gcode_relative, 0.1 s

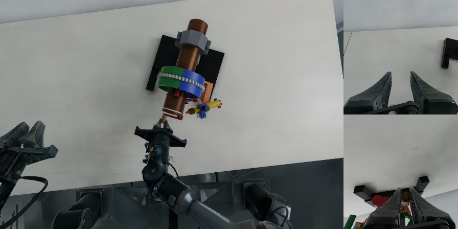R 280 22 89, 58 -5 -81, 32 93 18, 15. L 291 316 292, 74 3 -67, 4 -100 -1, 34. Camera 296 -17 696, 2 1 -100, -5 -100 -1

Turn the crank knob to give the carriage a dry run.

T1 G91 G1 X0.0 Y-0.3 Z1.7 A0.0 B0.0 C0.0 S0.0
T2 G91 G1 X0.0 Y0.0 Z0.0 A0.0 B0.0 C0.0 S34.4
